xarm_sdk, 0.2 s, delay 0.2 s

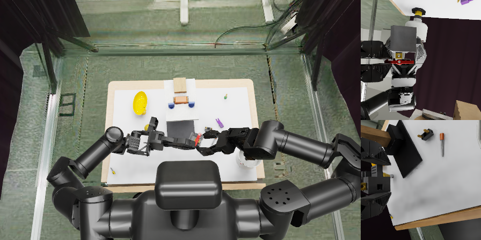R 306 -92 178, 20 62 -76, -89 43 12, 59. L 283 -46 231, -17 -98 5, 16 3 99, 9. Camera 3 16 1334, 34 -1 -94, -2 -100 1
right.set_servo_cartesian([305.5, -91.7, 178.4, 171.2, 39.5, -121.4])
right.set_gripper_position(462)
left.set_servo_cartesian([283.3, -46.4, 231.2, 86.9, 9.0, -10.1])
left.set_gripper_position(70)

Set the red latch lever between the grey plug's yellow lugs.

right.set_servo_cartesian([305.5, -91.7, 178.4, 171.3, 39.4, -121.4])
right.set_gripper_position(356)
left.set_servo_cartesian([281.7, -46.5, 222.8, 86.9, 9.0, -10.2])
left.set_gripper_position(0)
